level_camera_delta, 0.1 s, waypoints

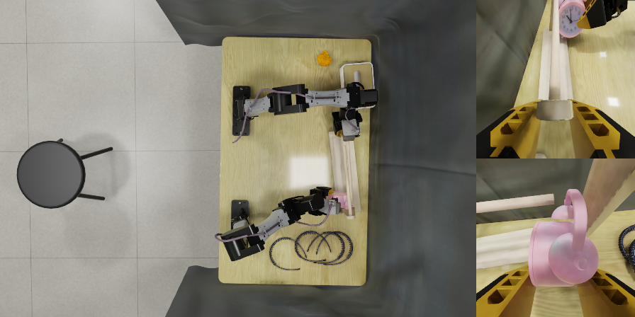R 321 1948 -226, 77 63 7, -1 12 -99, 47. L 373 1921 28, 7 66 -75, -99 0 -10, 33. Camera 2028, -2 100 -3, 100 2 0

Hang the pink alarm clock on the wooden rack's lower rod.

R500500499499499501484 L500500501500503499487
